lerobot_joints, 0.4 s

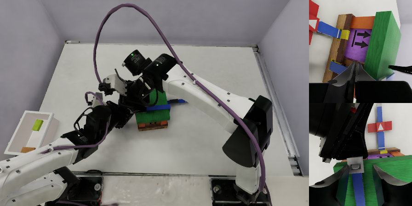R joints 49 120 112 -56 -23 -39, 276 87 156, -5 56 -83, 100 6 -1, 41. L joints -37 70 21 18 -12 -76, 283 105 96, 80 -33 -50, 31 -49 82, 0. Camera 9 3 706, 45 1 -89, 2 -100 -1
{"right_j1.pos": 49.1, "right_j2.pos": 119.7, "right_j3.pos": 112.2, "right_j4.pos": -56.4, "right_j5.pos": -22.8, "right_j6.pos": -38.8, "right_grip.pos": 45, "left_j1.pos": -36.6, "left_j2.pos": 70.1, "left_j3.pos": 21.1, "left_j4.pos": 18.1, "left_j5.pos": -11.8, "left_j6.pos": -76.4, "left_grip.pos": 0}

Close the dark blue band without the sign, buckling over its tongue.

{"right_j1.pos": 48.9, "right_j2.pos": 119.0, "right_j3.pos": 114.2, "right_j4.pos": -57.2, "right_j5.pos": -23.7, "right_j6.pos": -38.9, "right_grip.pos": 45, "left_j1.pos": -36.9, "left_j2.pos": 70.0, "left_j3.pos": 20.9, "left_j4.pos": 17.8, "left_j5.pos": -13.1, "left_j6.pos": -76.6, "left_grip.pos": 0}
